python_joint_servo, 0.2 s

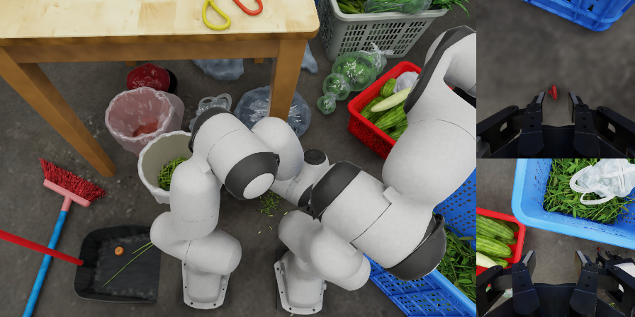R joints -36 -17 -7 -112 -2 95 37, 334 -498 464, 0 0 -100, -83 56 0, 49. L joints -19 16 -38 -149 -18 168 30, 226 -239 56, -12 -23 -96, -91 40 2, 29. Camera -174 43 1146, 48 3 -88, 5 -100 0
right.servo_j([-0.628, -0.290, -0.127, -1.946, -0.038, 1.661, 0.638])
right.gripper.move(0.049)
left.servo_j([-0.338, 0.278, -0.666, -2.598, -0.317, 2.938, 0.531])
left.gripper.move(0.029)

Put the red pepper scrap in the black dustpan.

left.servo_j([-0.419, 0.366, -0.588, -2.568, -0.275, 3.012, 0.474])
